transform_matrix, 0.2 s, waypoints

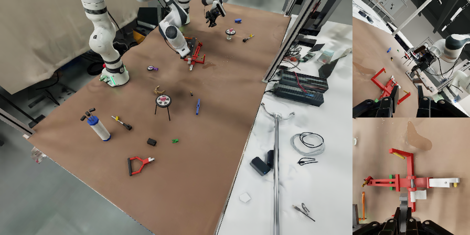R 376 -137 120, -2 64 -76, 16 -75 -64, 13. L 396 214 195, 13 -99 -6, -64 -13 76, 33. Camera 855 -1124 852, -29 49 -82, 87 49 -2
right matrix: 0.986 0.164 -0.017 0.376 0.136 -0.753 0.644 -0.137 0.093 -0.638 -0.765 0.120; gripper: 0.013
left matrix: 0.758 -0.639 0.133 0.396 0.065 -0.129 -0.989 0.214 0.649 0.758 -0.057 0.195; gripper: 0.033

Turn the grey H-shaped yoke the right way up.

right matrix: 0.884 0.467 -0.004 0.372 0.403 -0.758 0.513 -0.153 0.236 -0.455 -0.858 0.105; gripper: 0.000
left matrix: 0.757 -0.639 0.133 0.396 0.064 -0.130 -0.989 0.214 0.650 0.758 -0.058 0.195; gripper: 0.032
